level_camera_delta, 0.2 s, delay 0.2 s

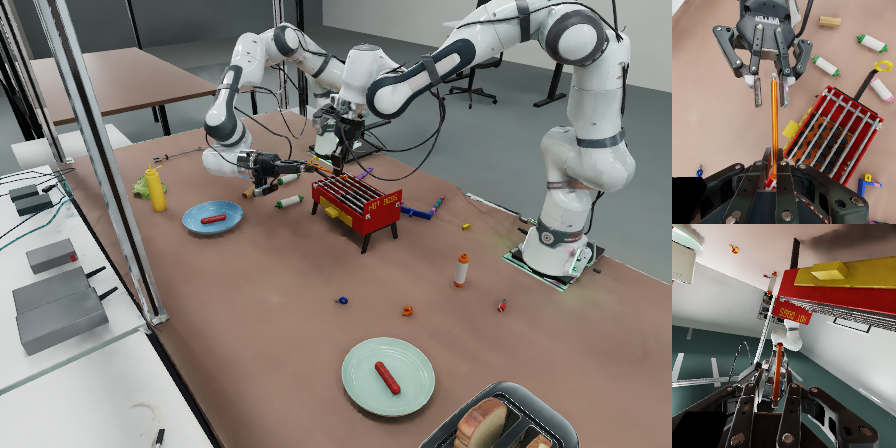R -71 552 1150, 96 -7 -26, 27 30 92, 28. L 6 553 1125, -20 98 5, 33 2 94, 7. Camera 806, 0 55 84, 100 0 0

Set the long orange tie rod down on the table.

R500502500499500501499 L500500500500500500493
